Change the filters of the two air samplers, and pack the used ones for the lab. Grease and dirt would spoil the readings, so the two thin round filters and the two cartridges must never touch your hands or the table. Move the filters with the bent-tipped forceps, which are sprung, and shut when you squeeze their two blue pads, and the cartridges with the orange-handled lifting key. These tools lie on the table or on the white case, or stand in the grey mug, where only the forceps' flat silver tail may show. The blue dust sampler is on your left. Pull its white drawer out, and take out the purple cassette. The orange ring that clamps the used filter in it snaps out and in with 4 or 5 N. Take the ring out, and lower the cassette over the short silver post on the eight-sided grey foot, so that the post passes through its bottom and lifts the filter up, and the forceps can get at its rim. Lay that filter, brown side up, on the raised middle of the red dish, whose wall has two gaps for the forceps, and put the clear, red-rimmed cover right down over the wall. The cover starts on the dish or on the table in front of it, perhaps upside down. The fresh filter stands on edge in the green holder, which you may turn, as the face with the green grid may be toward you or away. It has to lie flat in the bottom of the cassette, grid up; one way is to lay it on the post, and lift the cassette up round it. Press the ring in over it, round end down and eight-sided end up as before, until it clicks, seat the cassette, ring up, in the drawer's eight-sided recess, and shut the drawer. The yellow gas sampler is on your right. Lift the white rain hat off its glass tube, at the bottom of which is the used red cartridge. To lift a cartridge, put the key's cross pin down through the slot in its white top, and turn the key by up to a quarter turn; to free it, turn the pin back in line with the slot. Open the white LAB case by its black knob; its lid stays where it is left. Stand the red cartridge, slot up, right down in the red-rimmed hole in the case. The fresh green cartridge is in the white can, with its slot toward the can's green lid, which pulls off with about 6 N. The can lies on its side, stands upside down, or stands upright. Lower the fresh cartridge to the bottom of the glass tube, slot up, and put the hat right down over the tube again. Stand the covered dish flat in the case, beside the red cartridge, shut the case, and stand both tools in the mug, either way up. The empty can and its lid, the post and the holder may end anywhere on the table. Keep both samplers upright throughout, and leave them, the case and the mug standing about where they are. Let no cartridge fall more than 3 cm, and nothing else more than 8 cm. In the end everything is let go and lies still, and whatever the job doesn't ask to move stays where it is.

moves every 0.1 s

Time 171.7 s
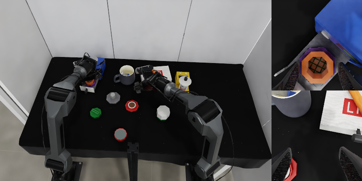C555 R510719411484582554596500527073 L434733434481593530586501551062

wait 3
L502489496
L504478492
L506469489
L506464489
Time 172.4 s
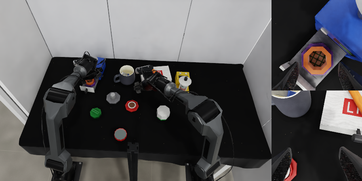C555 R510719411484582554596500527073 L435728432481593530586501550062

L505474493
L503485496
L501493498
L501496499
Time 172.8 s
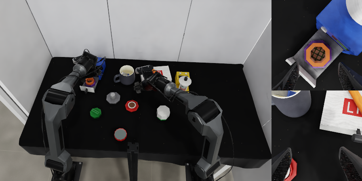C555 R510719411484582554596500527073 L435724430480593530586502551062

L501496499
L501496499
L501496500
L501497500
hold
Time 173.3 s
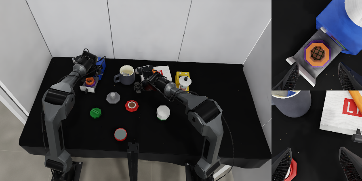C555 R510719411484582554596500527073 L436723430481593530586501551062

hold
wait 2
L497498496501508501492
L495496491503515501492
L494496488505520501487
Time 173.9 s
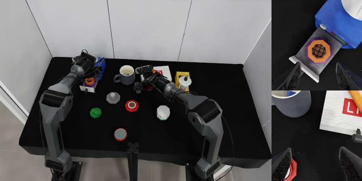C555 R510719411484582554596500527073 L435721428483593533591501542053

L493498488506521501490
L493502489506521502487
L494505489506522502491
L494509489506522502487
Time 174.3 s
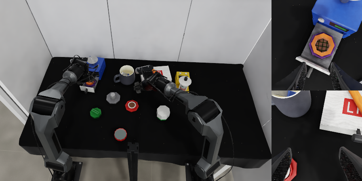C555 R510719411484582554596500527073 L434721424491591540598501522038

L494512489506522501490
L494517489506522501494
L494520489506521501500
L494523489506521501500
